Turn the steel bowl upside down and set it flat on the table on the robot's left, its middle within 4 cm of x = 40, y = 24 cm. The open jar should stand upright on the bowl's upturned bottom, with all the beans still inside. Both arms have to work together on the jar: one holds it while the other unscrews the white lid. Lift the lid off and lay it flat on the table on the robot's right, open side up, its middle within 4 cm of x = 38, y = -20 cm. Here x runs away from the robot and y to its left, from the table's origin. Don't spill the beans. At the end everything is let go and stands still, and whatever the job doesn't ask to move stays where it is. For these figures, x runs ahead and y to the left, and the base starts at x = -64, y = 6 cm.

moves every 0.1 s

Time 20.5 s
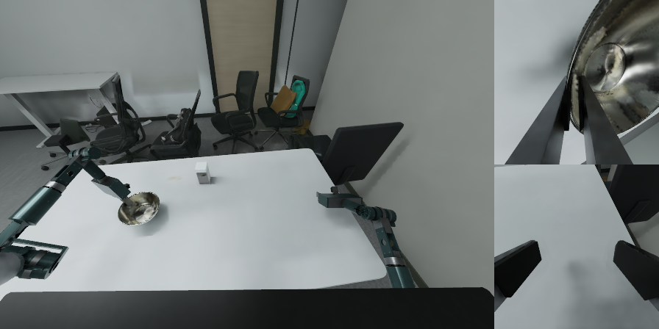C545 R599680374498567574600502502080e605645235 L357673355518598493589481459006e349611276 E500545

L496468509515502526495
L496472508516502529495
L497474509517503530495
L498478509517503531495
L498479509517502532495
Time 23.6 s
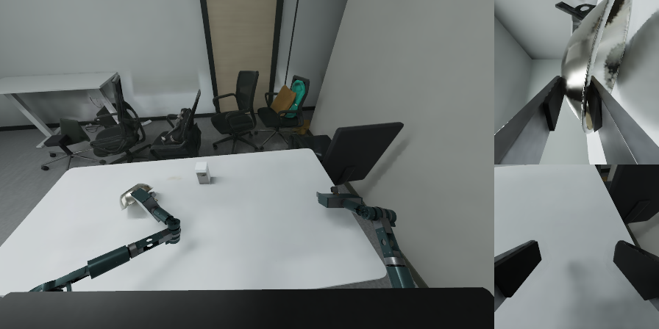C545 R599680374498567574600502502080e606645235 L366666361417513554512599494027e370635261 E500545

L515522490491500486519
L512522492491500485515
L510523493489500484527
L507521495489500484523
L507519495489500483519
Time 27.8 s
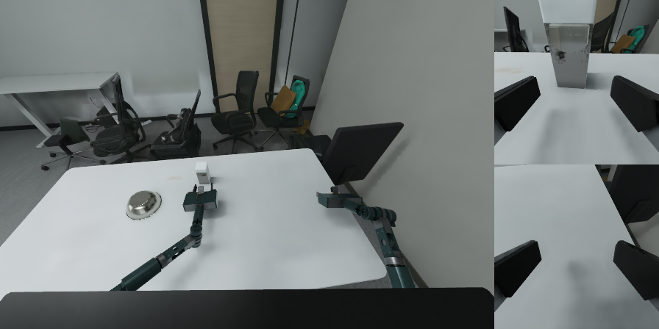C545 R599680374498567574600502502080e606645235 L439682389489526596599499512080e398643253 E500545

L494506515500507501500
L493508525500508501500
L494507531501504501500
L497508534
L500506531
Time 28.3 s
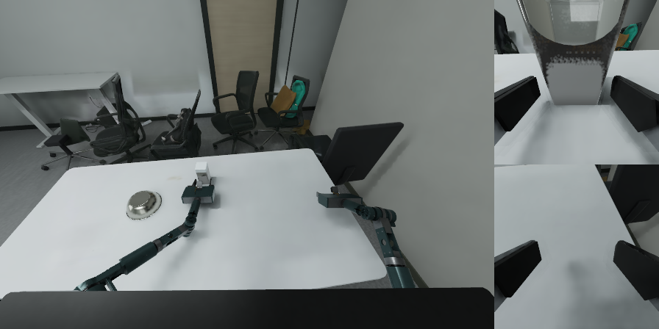C545 R599680374498567574600502502080e606645235 L435687403496525597600500504080e394639265 E500545

L500504525
L500502516
L500500510
L501501505500500500460
L500501501500500500460
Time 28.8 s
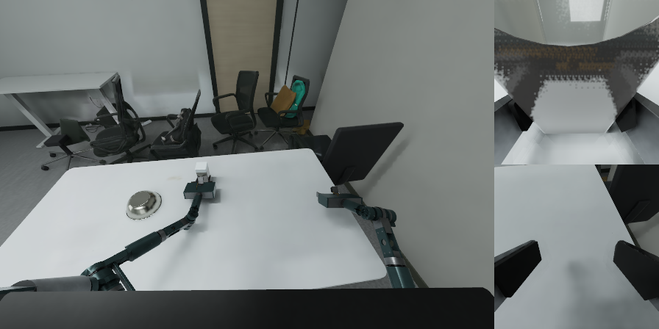C545 R599680374498567574600502502080e606645235 L435688410496525597600500504059e396635273 E500545

L499500500500500500460
L500500500500500500460
L500501500500500500460
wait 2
R497498502502497497500 L501498500
R493497503503495494500 L501495499
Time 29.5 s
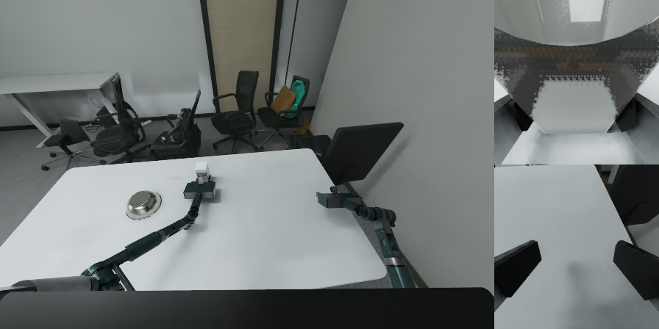C545 R599680374498566575600499504080e607645235 L436688409496525597600500504059e396636272 E500545

R484494504506490488500 L504492496500502500490
R477491506509484483500 L508490492500504500490
R469489507512479477500 L511489487500505500490
R464486509515476471500 L514490483500506500490
R459486507516475469500 L519489478500508500490
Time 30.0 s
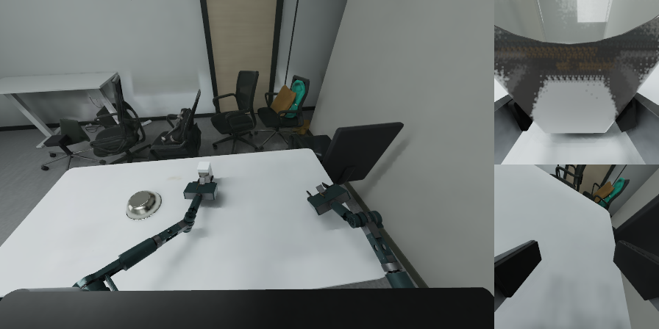C545 R583672378493549587583454532080e615643233 L442682403505526596600499495059e392639265 E500545

R458484506517474468500 L524489473500509500490
R459485502517475468500 L524492471500510500490
R458485501518476467500 L526492470499511500490
R458486498518477467500 L526492470500510501490
R459485495519478468500 L526494470500510501490
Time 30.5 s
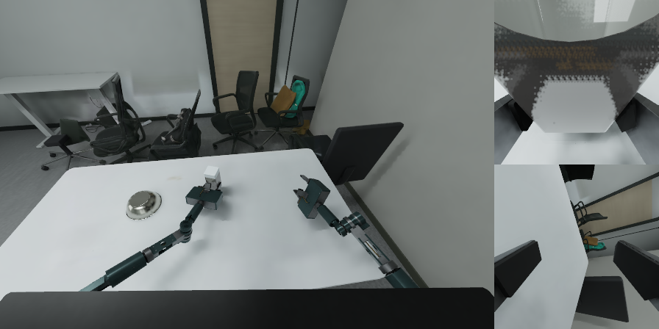C545 R560663379474526593520407531080e625640238 L456676388524526594597500476059e385641255 E500545

R460486491521480467500 L527495470500511500490
R459487488522480467500 L527493470500511500490
R460488482522483469500 L526495470499511500490
R461488476524484469500 L527495470500511500490
R463491469525487471500 L526495471500510500490e494501491
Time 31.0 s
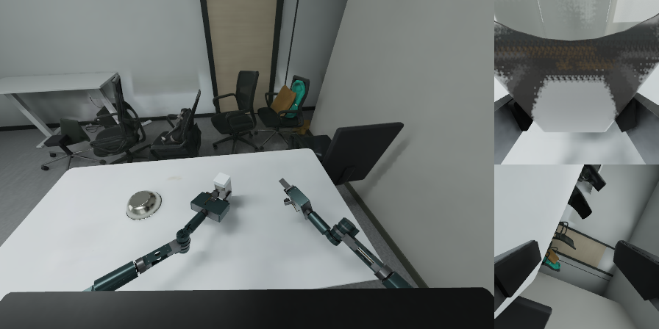C545 R539656369453506588456412483080e623640236 L471673372543526587590499456059e379641251 E500545

R465492464527489474500 L526495471500510500490
R469495459527492477500 L524496472500510500490
R471495456527494478500 L523496474500509500490
R474496460526495480500 L520497478500508501490
R469495459526493481500 L518497481500508501490
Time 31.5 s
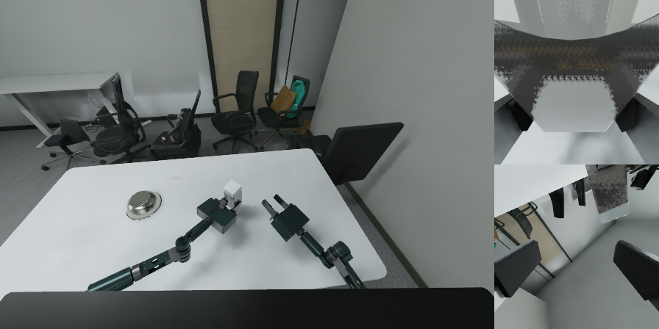C545 R520651346436485576433462436080e599643214 L484671358557527578581499441059e376641249 E500545

R471495468523495483500 L515497484501506500490e502502494
R471494474520495485500 L513498486501505500490e504504491
R474495484515496488500 L510499489499504500490
R476494494511497492500 L507499492500503500490
R483495500506499496500 L505498495e503503494
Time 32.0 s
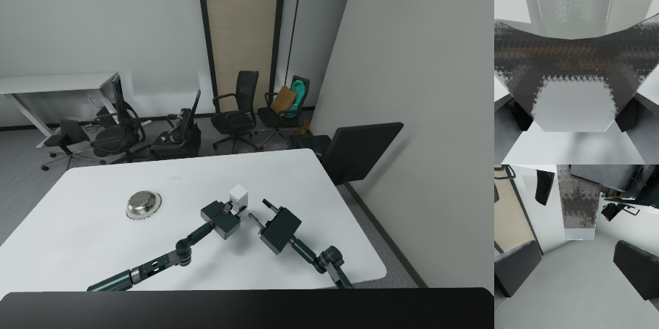C545 R507649336427479565434498425080e592642211 L491669352563526573576500434059e375641248 E500545

R490497504502500498500 L503500497
R495499502 L501501498
hold
hold
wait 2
R494499505 Le497499504
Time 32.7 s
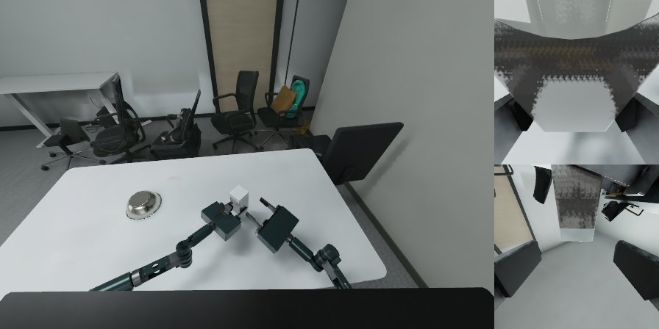C545 R504648337427479565434500425080e590643214 L491669351563526573576499435059e376641247 E500545

R489497510 Le497499504
R479493519500499501500
R471491527
R473490525
R478492520
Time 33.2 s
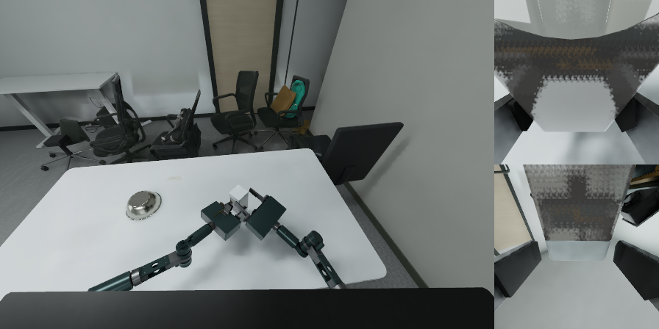C545 R494645346426479564434500425080e584644224 L491669351563526573576500435059e376641248 E500545

R485495512
R492496507
R496499504500499500460e504501508
R498499502500499500460e506502506
R500500500501500499460
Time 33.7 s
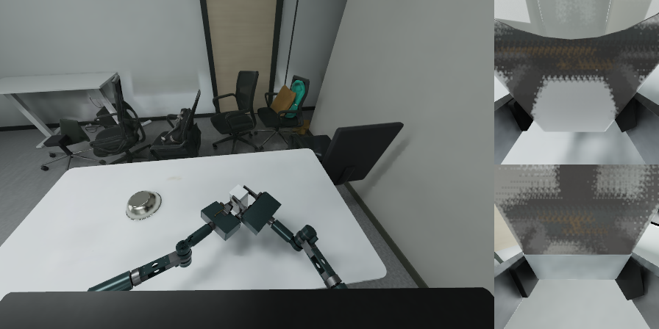C545 R489643350426479563435500424059e583644229 L491669351563526573576500435059e376641248 E500545

R500501500501500500460
R500501500500500500460
hold
hold
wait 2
R500500500500497500490 L501500500500504500490e494497506
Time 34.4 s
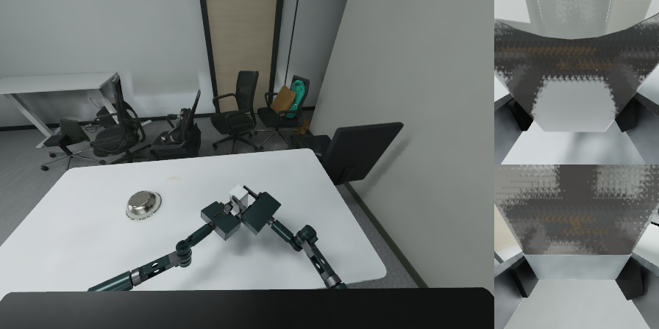C545 R489643350425478563436500424059e584644231 L491670351564526572575499434059e375641248 E500545

R500500500500494500490 L501500500500507500490e491495509
R500500500500487500490 L499500500500513500490
R500501500500481500490 L500500499500519500490
R501501501500476499490 L499500501501522501490
R501500501500473499490 L498500502501525501490
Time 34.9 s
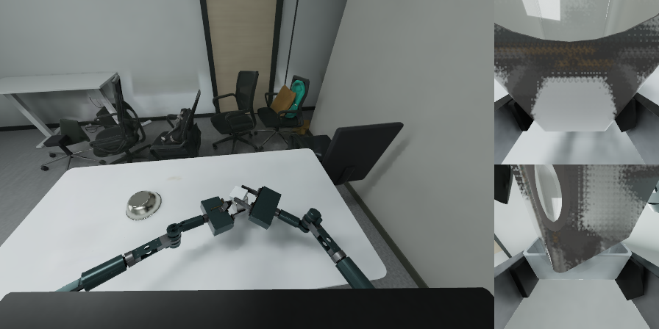C545 R489644349409479535465500406059e595642250 L491670350585526546548499412059e370636257 E500545

R502501503500472499490 L498499503501527500490e497484541
R501500504501473500490 L499499504501526500490e503480548
R501498505500477500490 L499500503501523501490
R500495504501480500490 L499499504501519501490
R499498503501486500490 L500498503501513500490
